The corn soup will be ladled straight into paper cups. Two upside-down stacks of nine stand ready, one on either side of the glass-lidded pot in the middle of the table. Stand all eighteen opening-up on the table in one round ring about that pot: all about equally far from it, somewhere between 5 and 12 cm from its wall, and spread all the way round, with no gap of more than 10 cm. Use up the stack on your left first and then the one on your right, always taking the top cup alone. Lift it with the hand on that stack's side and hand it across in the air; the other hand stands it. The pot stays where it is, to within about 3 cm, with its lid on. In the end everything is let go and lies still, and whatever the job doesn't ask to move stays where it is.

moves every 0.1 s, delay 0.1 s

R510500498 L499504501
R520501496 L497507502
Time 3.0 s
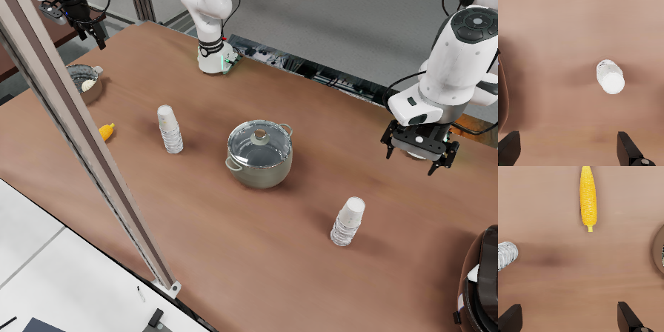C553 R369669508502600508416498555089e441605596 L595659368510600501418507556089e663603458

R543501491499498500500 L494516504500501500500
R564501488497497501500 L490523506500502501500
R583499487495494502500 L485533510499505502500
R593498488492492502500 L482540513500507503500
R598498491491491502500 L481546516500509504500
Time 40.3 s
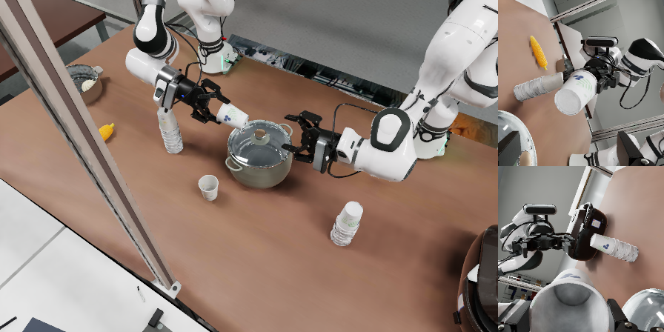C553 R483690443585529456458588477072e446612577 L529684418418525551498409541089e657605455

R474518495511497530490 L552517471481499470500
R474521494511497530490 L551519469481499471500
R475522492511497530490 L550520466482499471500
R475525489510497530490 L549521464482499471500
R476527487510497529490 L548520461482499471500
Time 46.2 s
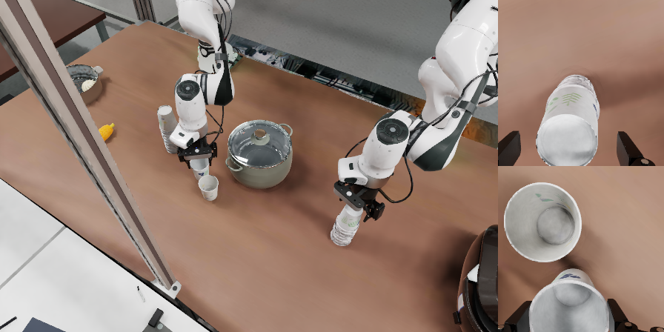C553 R456752440499600499402499481072e459635550 L582730378501600500437500578089e657606453

R499515494 L499508498
R499512494 L499506498
R499509494 L499505498
R499507494 L499504498
R500506494 L499504498
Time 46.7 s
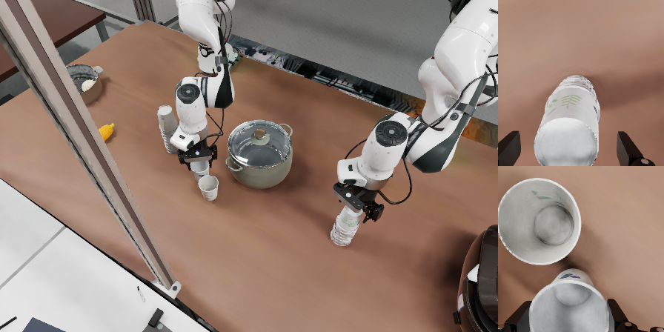C553 R455755440499600499402499481072e459636549 L582731378501600500437501578089e656606452

R500504494 L499503498
R501503494 L499502498
R501503495
R501503496
R501503498 L499498499
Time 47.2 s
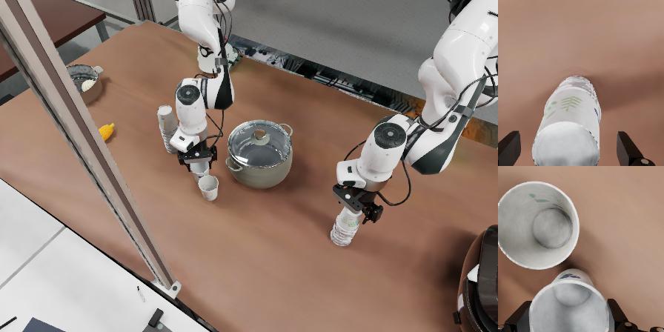C553 R455756439499600499402498481072e459637549 L582733378501600500437501578089e656607452

R500503499 L499498499
R500503500 L499498499
R501503500 L499498499
R500503500
R500503500
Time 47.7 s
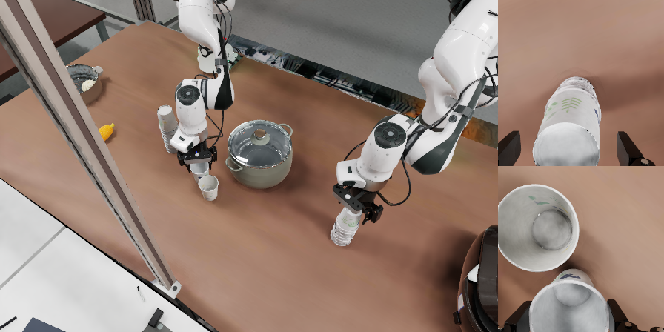C553 R455756438499600499402498481072e459637548 L582732378500600500437501578089e656607452

R500503500
R501503500
R500503500
R500503500501500499517 L501500501501500500460
R501503500501500499517 L501500501500500500460
R501502500501500499517 L501500501500500500460
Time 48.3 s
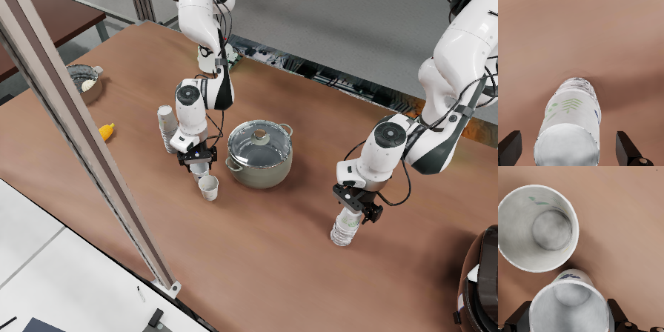C553 R455756438499600499402498481078e459637548 L581732378500600500437501578069e656607452

R501502501501500499511 L501500501500500500460
R501492501 L501500501501500500460
R502482501 L501500501501500500460
R502464502 L501491501500500500460
R503450505500500497500 L500482500
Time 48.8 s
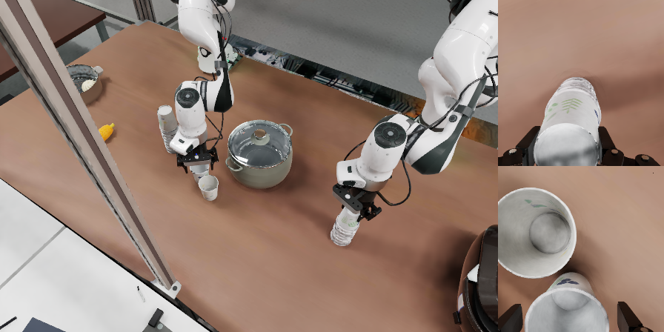C553 R455756437499600499402499481089e458637548 L582732378501600500437501578056e656606452

R505438508497502490500 L500459500
R508431512495503483500 L501437501
R509434516493504478500 L494421508501500503490
R508442522493504475500 L486413516502500505490
R510450526492504475500 L472426530507500513490
